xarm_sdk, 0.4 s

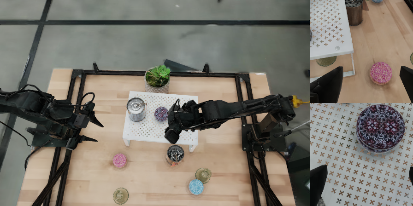R 2 -50 223, 30 44 -85, 83 -55 1, 79. L -57 246 243, -19 -73 -66, -97 25 0, 56. Camera -305 20 1041, 43 1 -90, 2 -100 0
right.set_servo_cartesian([1.9, -49.5, 223.4, 179.2, -32.2, 57.0])
right.set_gripper_position(841)
left.set_servo_cartesian([-57.4, 245.7, 243.3, 179.8, -48.9, -104.5])
left.set_gripper_position(593)

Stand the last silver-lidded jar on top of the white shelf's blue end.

right.set_servo_cartesian([-105.1, -79.9, 179.1, 175.1, -35.5, 39.6])
right.set_gripper_position(850)
left.set_gripper_position(591)
